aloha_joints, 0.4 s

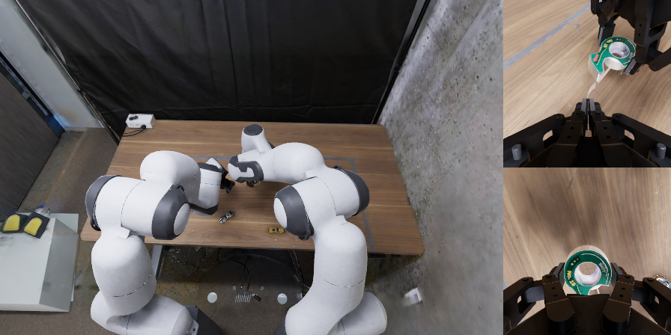R joints 12 28 10 -112 -7 139 85, 579 -26 100, 0 0 -100, -97 25 0, 53. L joints -15 19 -1 -131 -97 157 78, 554 74 100, 38 -52 -77, -76 -65 7, 2. Camera -84 -49 1142, 57 3 -82, 3 -100 -1
[-0.257, 0.328, -0.018, -2.288, -1.695, 2.736, 1.365, 0.02, 0.204, 0.485, 0.170, -1.953, -0.118, 2.428, 1.482, 0.62]

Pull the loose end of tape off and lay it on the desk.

[-0.240, 0.298, -0.007, -2.333, -1.698, 2.712, 1.394, 0.00, 0.204, 0.485, 0.167, -1.952, -0.119, 2.429, 1.482, 0.15]
